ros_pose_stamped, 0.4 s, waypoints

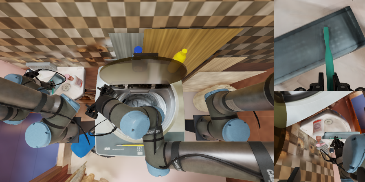R 170 211 252, 38 67 -64, -86 51 2, 88. L 306 661 -65, 17 11 -98, 56 -83 0, 16. Camera 72 9 761, 24 -1 -97, -2 -100 1
right_pose: {position: {x: 0.1697, y: 0.2114, z: 0.2518}, orientation: {x: -0.445, y: 0.788, z: 0.220, w: 0.365}}
right_gripper: {position: 0.0876}
left_pose: {position: {x: 0.3056, y: 0.6612, z: -0.0649}, orientation: {x: -0.951, y: -0.292, z: -0.097, w: 0.029}}
left_gripper: {position: 0.0161}

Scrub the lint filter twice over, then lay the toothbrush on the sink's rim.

right_pose: {position: {x: 0.1703, y: 0.2116, z: 0.2508}, orientation: {x: -0.446, y: 0.787, z: 0.220, w: 0.365}}
left_pose: {position: {x: 0.2807, y: 0.6716, z: -0.0649}, orientation: {x: -0.950, y: -0.296, z: -0.096, w: 0.029}}
left_gripper: {position: 0.0005}
